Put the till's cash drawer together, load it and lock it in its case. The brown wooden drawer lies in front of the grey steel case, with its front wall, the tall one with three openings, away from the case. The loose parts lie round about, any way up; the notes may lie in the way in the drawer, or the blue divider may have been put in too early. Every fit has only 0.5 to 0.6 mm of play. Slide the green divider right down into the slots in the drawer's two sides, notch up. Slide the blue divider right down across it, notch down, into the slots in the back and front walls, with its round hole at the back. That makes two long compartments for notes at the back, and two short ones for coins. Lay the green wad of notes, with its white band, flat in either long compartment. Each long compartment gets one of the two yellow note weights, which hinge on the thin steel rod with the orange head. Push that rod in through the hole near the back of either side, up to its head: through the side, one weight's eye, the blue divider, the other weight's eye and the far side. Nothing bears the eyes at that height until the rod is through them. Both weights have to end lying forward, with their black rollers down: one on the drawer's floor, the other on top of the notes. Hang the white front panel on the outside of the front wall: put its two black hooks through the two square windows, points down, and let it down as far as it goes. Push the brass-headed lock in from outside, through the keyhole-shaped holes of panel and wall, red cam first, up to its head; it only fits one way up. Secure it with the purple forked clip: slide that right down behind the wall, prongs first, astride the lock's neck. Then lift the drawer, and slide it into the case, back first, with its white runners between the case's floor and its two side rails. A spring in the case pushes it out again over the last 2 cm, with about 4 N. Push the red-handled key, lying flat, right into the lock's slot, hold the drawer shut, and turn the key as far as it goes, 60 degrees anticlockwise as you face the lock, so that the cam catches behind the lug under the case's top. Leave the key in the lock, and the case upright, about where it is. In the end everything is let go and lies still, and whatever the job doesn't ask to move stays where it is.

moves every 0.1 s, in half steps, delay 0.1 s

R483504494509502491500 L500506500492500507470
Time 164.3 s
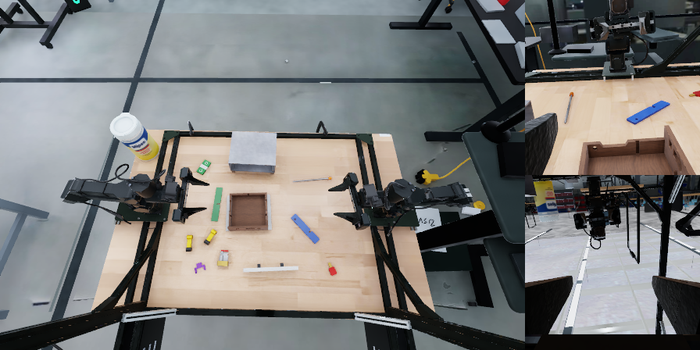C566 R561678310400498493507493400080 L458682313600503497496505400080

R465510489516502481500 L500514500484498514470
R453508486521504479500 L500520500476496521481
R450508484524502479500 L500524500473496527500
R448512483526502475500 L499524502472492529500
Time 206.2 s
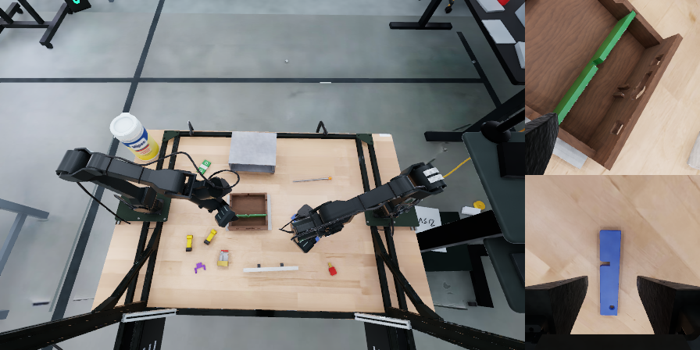C566 R552714291501600500426500432049 L477700303559579487552450431079

R508516497 L502498496497492501500
R505512498 L503496499497490501500
R503514499 L501496498497488501500
R503516499 L502496496497486501500
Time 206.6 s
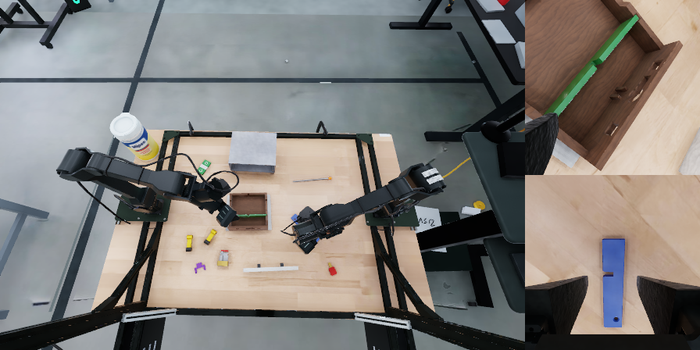C566 R553717290501600500425501433049 L477700303560580490557449436079

R503514499 L501498498497488501500
R502510501 L501498498497492501500
R502508501 L501498498497492501500
R503508499 L501496498497492501500
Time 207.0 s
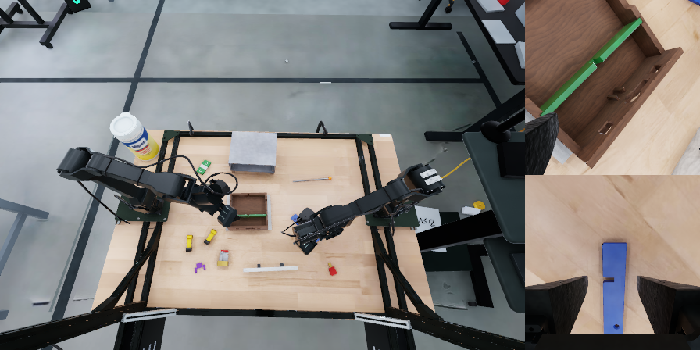C566 R554720290501600500425501433049 L477699302560580493562448441079

R502504501 L502494496497488501500
L503494495496484500500
L502496496497488501500
hold
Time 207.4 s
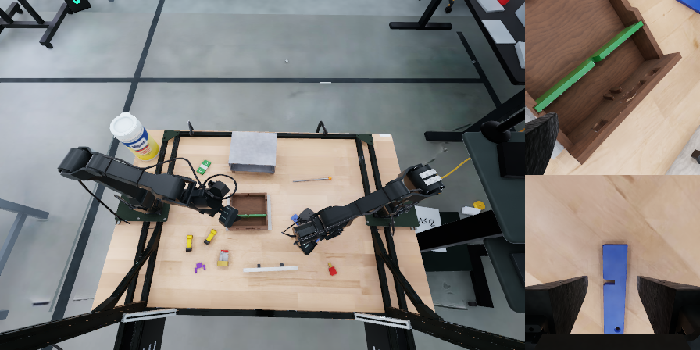C566 R554721290501600500425501433049 L477699301560580496567447448079

hold
hold
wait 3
R497516496
R496532494499500502500
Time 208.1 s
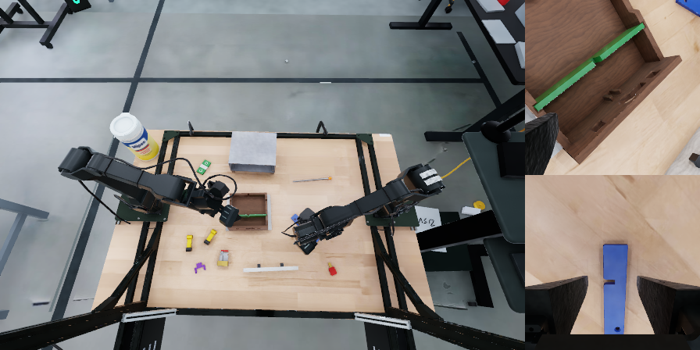C566 R554721290501600500425501433049 L477698301560580497568447449079

R498534499
R500528500
R498522499
R500522500
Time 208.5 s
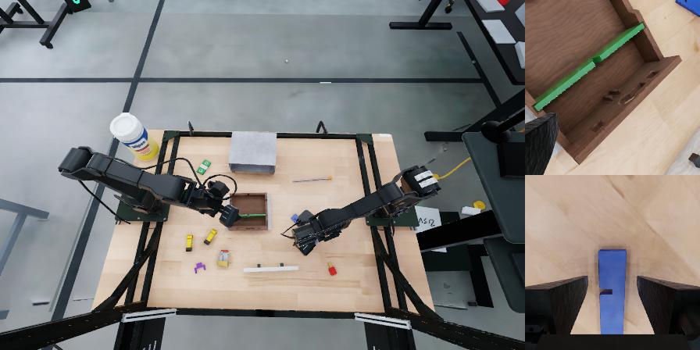C566 R553727289500600500425500433049 L477698301560580497568447449079

R502514501
R500504500
hold
hold
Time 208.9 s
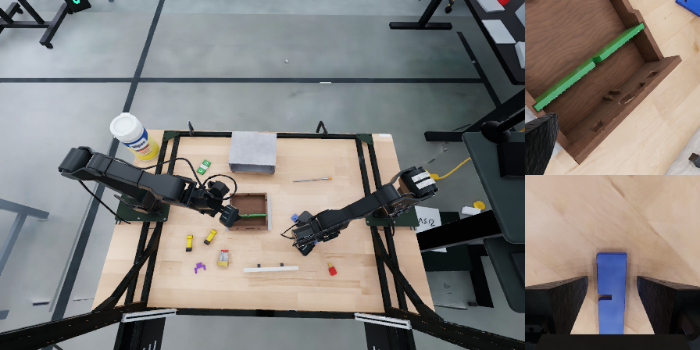C566 R553729289500600500425500433049 L477698301560580497568447449079

R502502501500500500460
R502502501500500500460
R500500500500500500463
R500500500498500499474
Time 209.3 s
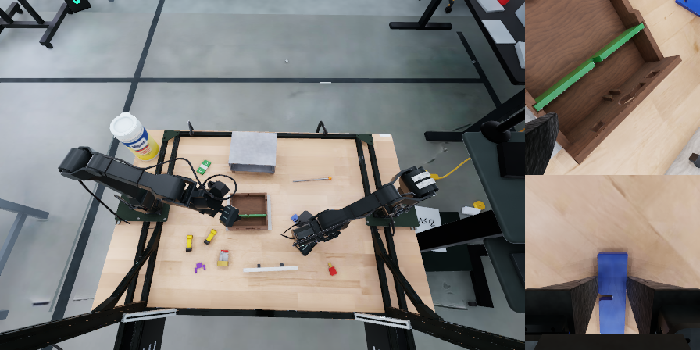C566 R553729289500600500425500434027 L477698301560580497568447449079

R500502500500500500473
R500500500500500500473
R502484501
R500466500
R498458499
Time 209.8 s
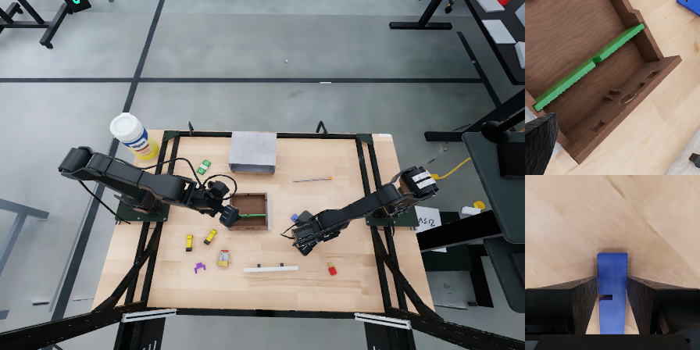C566 R553727289500600499425500434027 L477698301560580497568447449079

R498460499
R497476501
R497490501
hold
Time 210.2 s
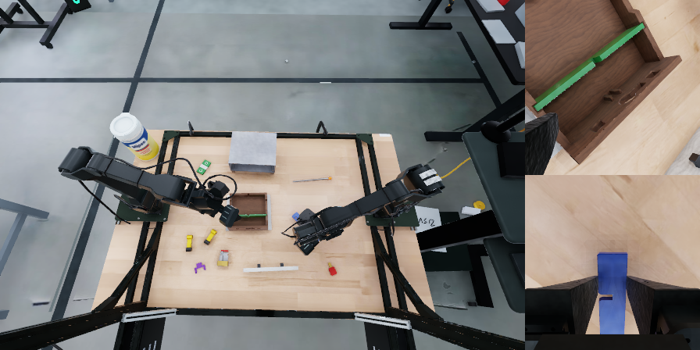C566 R554722289501600499425500434027 L477698301560580497568447449079

hold
R479486494496506509490 L509496496496488498460
R457474487490510520490 L518492491492476498460
R441464484486514529490 L524490487490466497461
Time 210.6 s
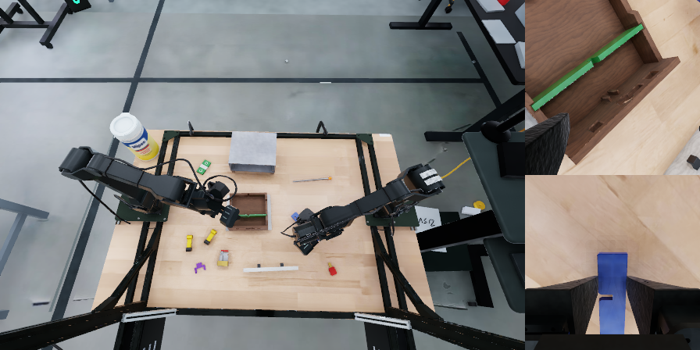C566 R550719288494600497423494436027 L479698301560580500571446455048

R437462484483514530490 L530486486488464496481
R458474490488508519490 L519492489494476499492
R459474488489508517490 L518492491493476496500
R449468486487510522490 L522492487491470496500
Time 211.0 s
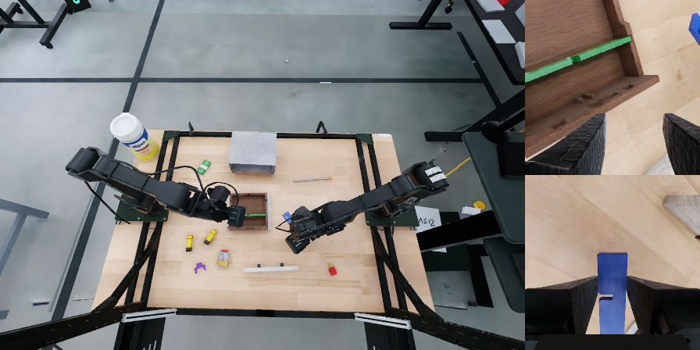C566 R541715286480597490421478443027 L483696298561579507577443471029

R458474490490508520490 L516494490491476496500
R458474490488508519490 L519490489492478494500
R447468485486510524490 L523490489491472491500
R459474488488508519490 L518492491492478494500
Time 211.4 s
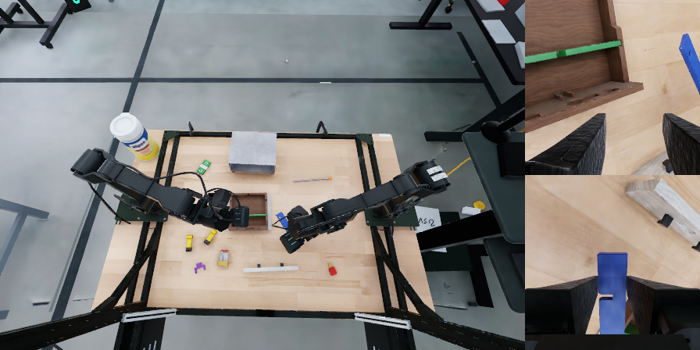C566 R532710284466593484422462450027 L487694296562577513578439488029

R459472488488508519490 L517494493492476494500
R450468488485508521490 L522492491491474491500
R457472487488508519490 L519492489493478492500
R465478489490506515490 L515494492493480492500
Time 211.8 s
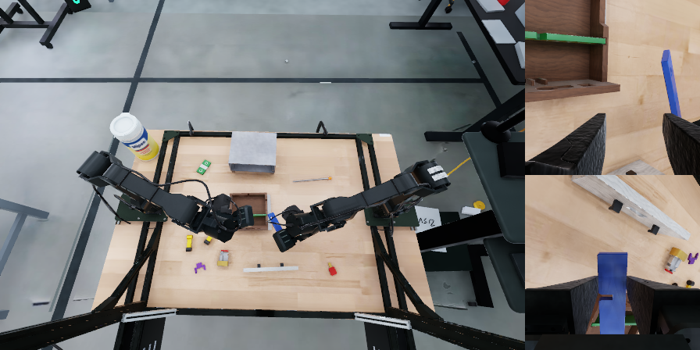C566 R523704281452585478426447459027 L491693294564574520575434506029

R467482490490504515490 L513492491493482492500
R466480492490506515490 L513494491493484492500
R474484494492504512490 L513494493495486493500
R485490495495502506490 L506498496497492496500
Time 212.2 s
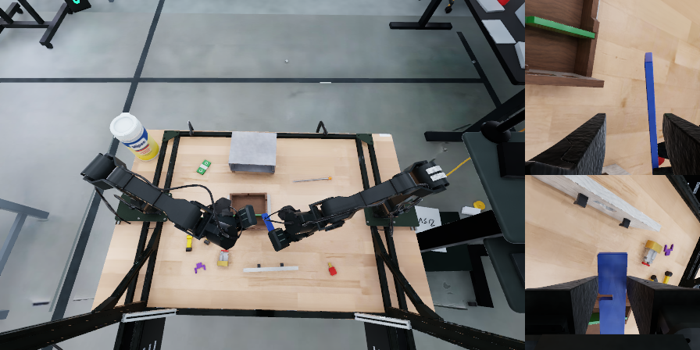C566 R517701279443578475430437465027 L494692293565572524570431517029

R487492496496502504490 L506498496497494496500
R487492496496502504490 L505500498496494498500
R488492496496502504490 L505498498496494498500
R490494497497502505490 L504498497497494496500
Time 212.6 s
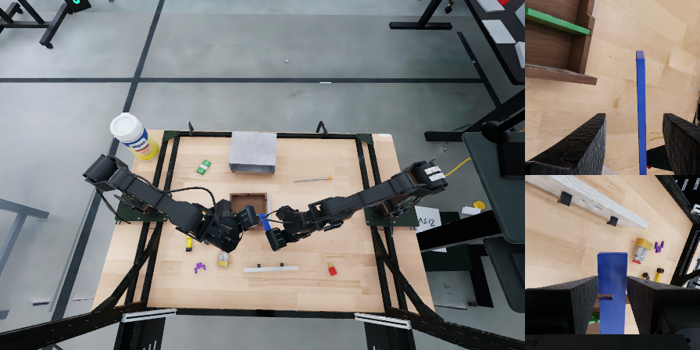C566 R514700279439575474432434468027 L495691292565571526568430522029

R490494497 L504498497
R492496498498500504490 L504500497499496497500
R492494498496500504490 L505500498498494499500
R493496496 L505498498
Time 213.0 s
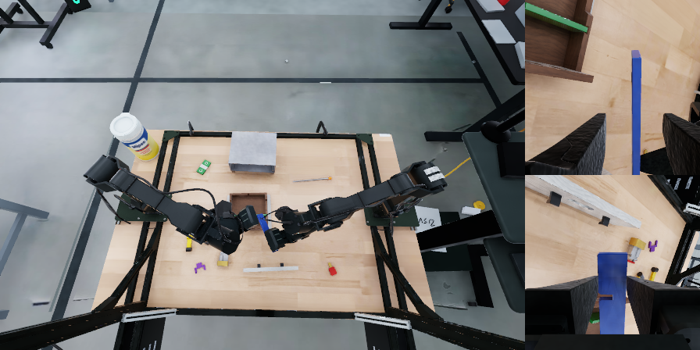C566 R512699278437573473434431470027 L496691291566570527566429525029

R496498498
hold
hold
hold
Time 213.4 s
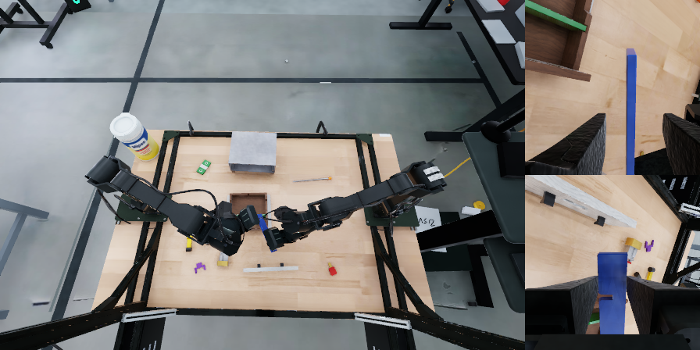C566 R511698278436572472434430471027 L496691291565570528565429526029

hold
L513514504499500497500
L523522507
L525524508501498498500
L520518505
L515516505
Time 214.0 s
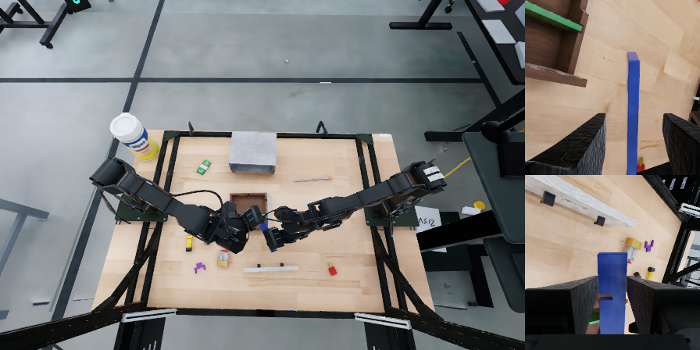C566 R511698278436572472434430471027 L500695293566569529564428527029

L513512504
L511510505
L508508502
L505508503
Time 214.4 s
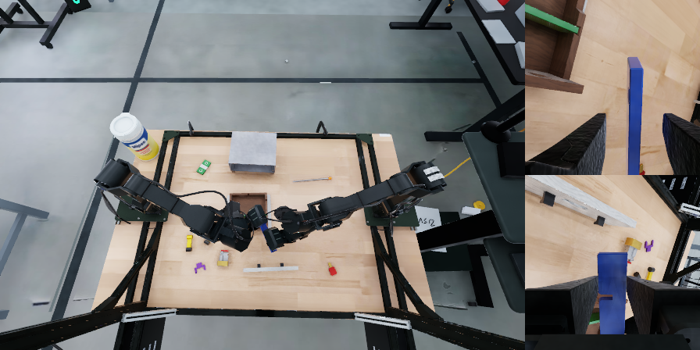C566 R511698278436572472434430471027 L502697294566569529564428527029

L508506502
L507508504
L508508502
L504506500
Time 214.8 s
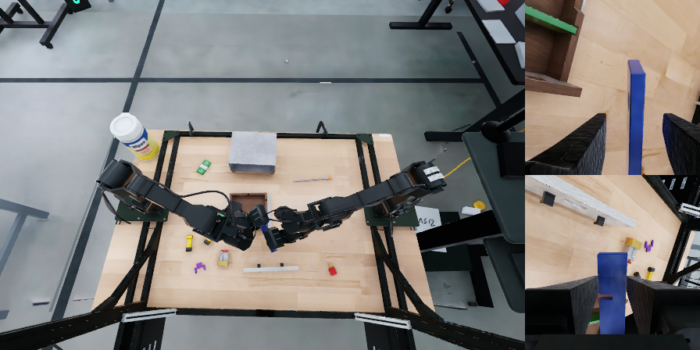C566 R511698278436572472434430471027 L504698294566569529564428527029

hold
hold
L500498500500500500472
L500500500500500500472
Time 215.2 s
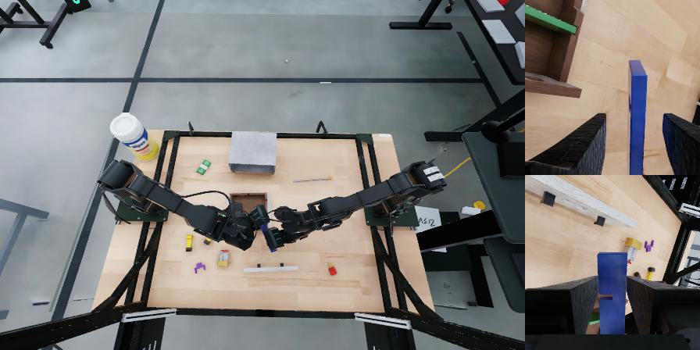C566 R511698278436572472434430471027 L504699294566569529564428527023

L500500500500500500484
L500500500500500500495
L500500500500500500495
L500500500500500500495
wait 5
R500500500500502500515
R500500500500502500515
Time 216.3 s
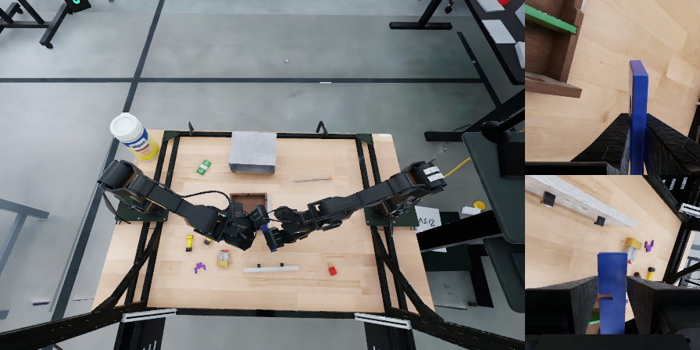C566 R511698278436572472434430471028 L504699294566569529564428527006

R500498500500500500514
hold
hold
hold
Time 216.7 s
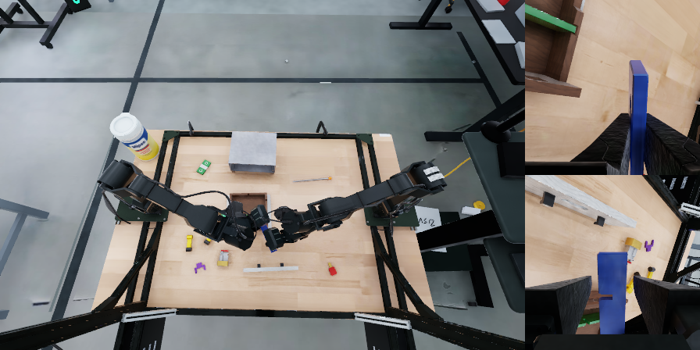C566 R511698278436572472434430471042 L504699294566569529564428527006

hold
R517482506
R533466514
R551464519
R563472521
R546486516
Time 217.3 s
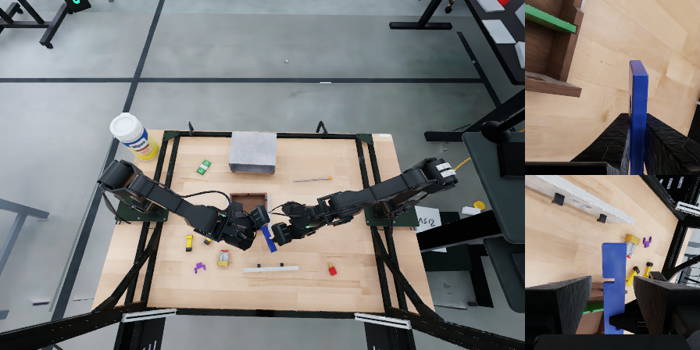C566 R519692281436572473434430472042 L504699294566569529564428527006

R538496513 L493502514504504511495
R543500513 L487502530506508523495
R530502508 L483502543508512533495
R510500503 L480502544507512535495
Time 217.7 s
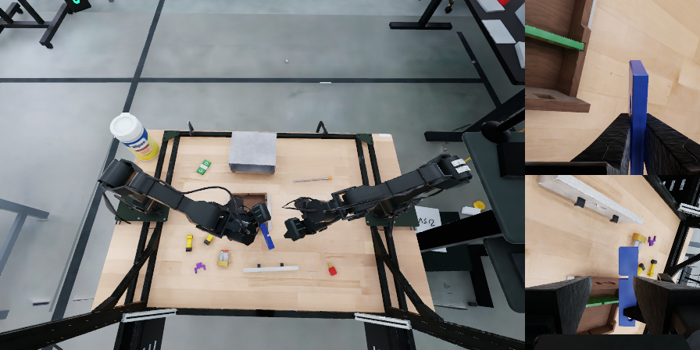C566 R527691284436572472434430472042 L503699298559575529572434523006

L479506546503514535495
L479508547500514536495
L478512549496514536495
L475516550493514537495
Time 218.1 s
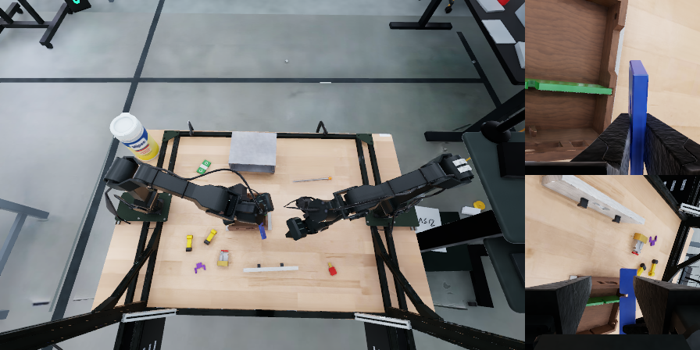C566 R528691284436572472434430472042 L498700307542587525588454514006

L478524549489514535495
L477532551487514534495
L476538548484514532495
L477538546483514530495
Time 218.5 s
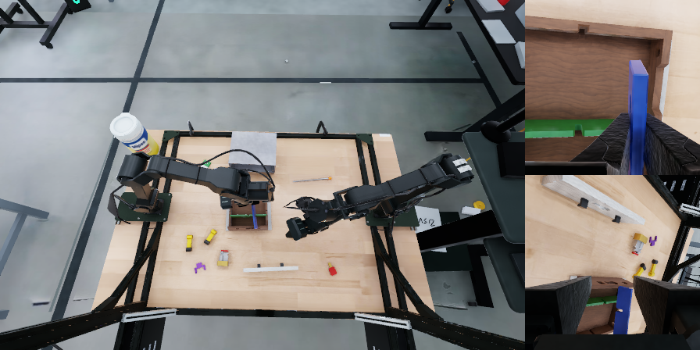C566 R528691284436572472434430472042 L493706317521597514597478508006

L487524530490508520495
L490524520493506514495
L491530513493506514495
L488532514490506515495
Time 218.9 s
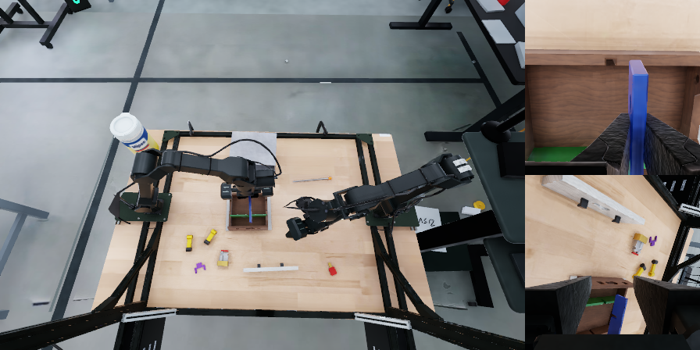C566 R528691284436572472434430472042 L490711323508600506600492503006

L491524509494506513495
L496518500497502505495
L501516494
L500514491
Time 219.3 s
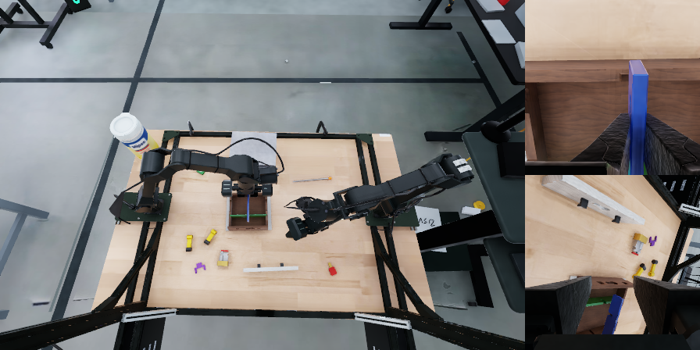C566 R528691284436572472434430472042 L489716324501600501600499500006

L500510491
L499508493
L498508495
L498510495
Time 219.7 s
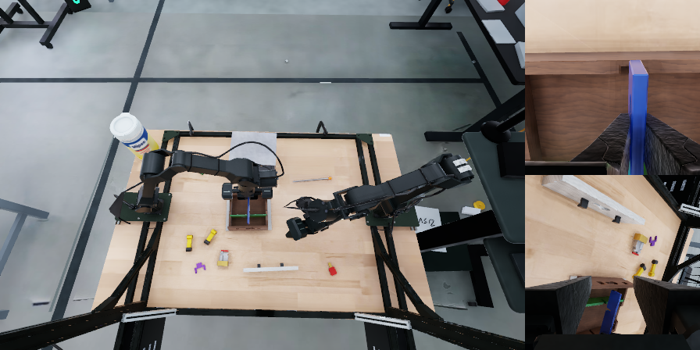C566 R528691284436572472434430472042 L489718323502600501600498500006

L500510496
L499508497
hold
hold
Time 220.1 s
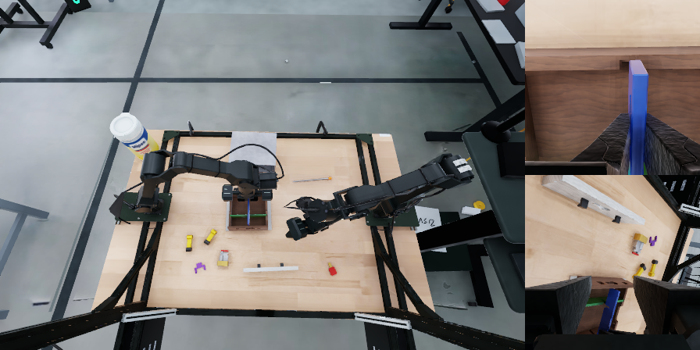C566 R528691284436572472434430472042 L489719322502600501600498500006

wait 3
L499502497
L499506493497500501495
L501504494
hold
hold
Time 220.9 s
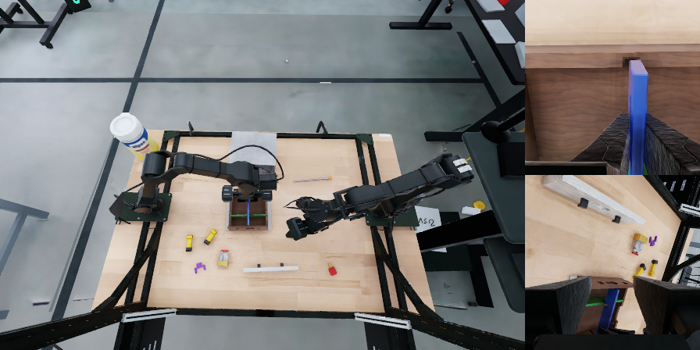C566 R528691284436572472434430472042 L489720321501600501600499501006

hold
L501504498
L501510498
L500516500
L500516500
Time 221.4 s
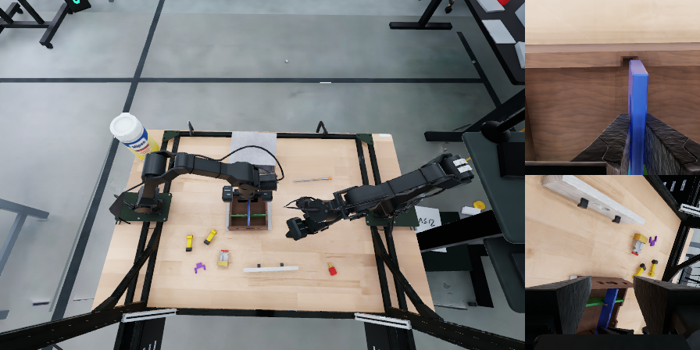C566 R528691284436572472434430472042 L489721321501600501600499501006

L498522499
L498526499
L496528498
L498526499
